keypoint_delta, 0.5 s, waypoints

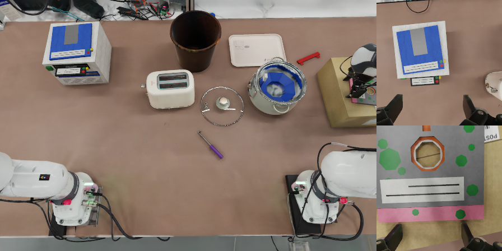R 726 918 523, 1 100 -2, -14 -2 -99, 85. L -479 547 662, -4 99 12, 100 4 -2, 85. Camera 1061, -1 94 35, 100 1 0

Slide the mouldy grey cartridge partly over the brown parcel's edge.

R542508488492498499506501506 L500500500
